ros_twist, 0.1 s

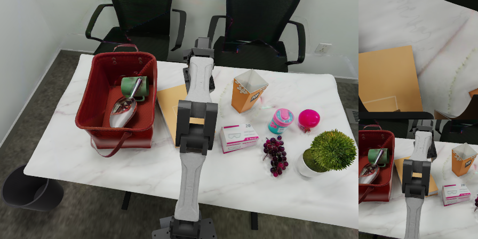R 472 -167 102, 37 -10 -92, -5 -100 8, 54. Camera -70 31 821, 52 -11 -84, -21 -98 0

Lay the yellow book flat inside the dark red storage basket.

twist: {linear: {x: 0.240, y: 0.092, z: -0.035}, angular: {x: 0.22, y: -0.70, z: 0.28}}
gripper: {position: 0.069}
